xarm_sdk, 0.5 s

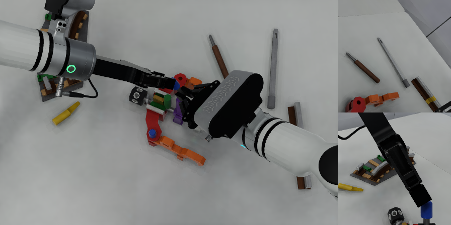R 382 -14 160, 58 54 -61, 74 -66 12, 7. L 395 25 194, 9 -78 -62, -59 -54 60, 28. Camera 110 14 790, 35 0 -93, 0 -100 0
right.set_servo_cartesian([382.1, -14.5, 160.0, 168.6, -51.3, 57.6])
right.set_gripper_position(96)
left.set_servo_cartesian([394.9, 25.4, 194.1, 135.7, -30.5, -21.2])
left.set_gripper_position(378)

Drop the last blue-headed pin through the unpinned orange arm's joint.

right.set_servo_cartesian([382.0, -14.5, 160.0, 168.7, -51.2, 57.4])
right.set_gripper_position(0)
left.set_servo_cartesian([396.6, 11.8, 184.6, 135.8, -30.6, -21.4])
left.set_gripper_position(386)
